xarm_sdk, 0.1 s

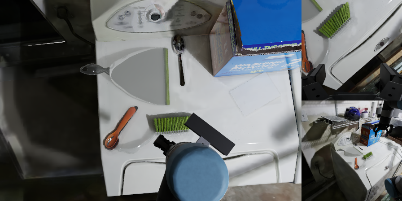R 337 0 300, 1 -3 -100, -66 -75 2, 75. Camera 378 64 928, 15 0 -99, -6 -100 0
arm.set_servo_cartesian([337.3, -0.4, 299.9, 179.0, -1.8, -41.2])
arm.set_gripper_position(745)

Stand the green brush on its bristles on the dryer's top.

arm.set_servo_cartesian([340.7, 9.6, 276.9, 178.9, -5.6, -42.3])
arm.set_gripper_position(426)
